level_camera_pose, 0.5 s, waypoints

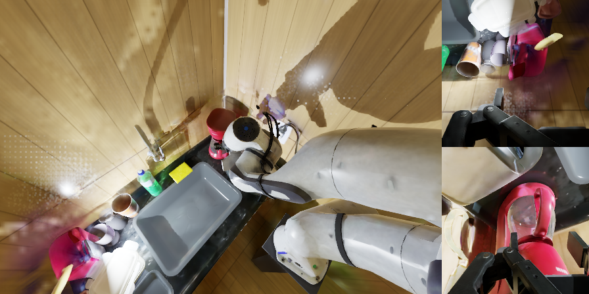R 32 594 455, -9 87 49, -98 2 -21, 58. L -380 420 -98, -35 87 35, -70 0 -71, 88. Camera 921, 0 79 61, 100 0 0
R508648364491587549402502479058 L405605226465587535430500429088

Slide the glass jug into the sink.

R499662372499587550400500497058
